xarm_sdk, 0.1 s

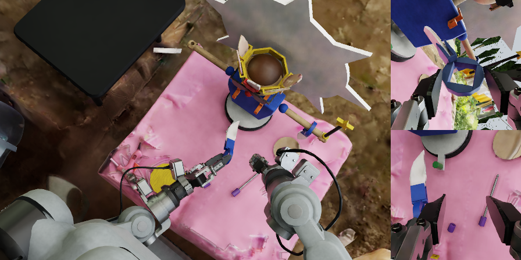R 420 -9 212, 29 34 -90, 11 -94 -32, 48. L 375 76 177, 97 -24 -10, 0 -40 92, 46. Camera 158 -1 1275, 20 16 -97, 64 -77 0
right.set_servo_cartesian([419.5, -9.2, 212.3, -160.4, -18.0, 0.1])
right.set_gripper_position(403)
left.set_servo_cartesian([375.3, 75.6, 177.3, 96.1, -22.6, 73.8])
left.set_gripper_position(386)

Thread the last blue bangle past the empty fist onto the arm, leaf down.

right.set_servo_cartesian([421.6, -10.7, 214.0, -160.4, -18.3, 0.0])
right.set_gripper_position(406)
left.set_servo_cartesian([386.3, 109.4, 184.5, 100.5, -21.8, 76.6])
left.set_gripper_position(0)
